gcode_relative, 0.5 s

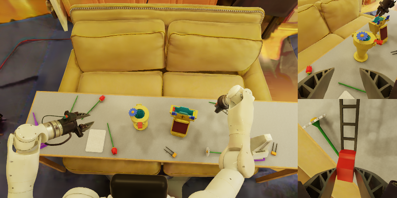R 602 -415 287, 34 5 -94, -74 64 -23, 26. L 398 278 468, 51 -64 -57, -78 -63 0, 44. Camera 12 -34 1450, 46 2 -89, 4 -100 -1

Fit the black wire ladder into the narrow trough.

T1 G91 G1 X-25.6 Y104.8 Z86.0 A1.3 B-0.6 C10.3 S0.0
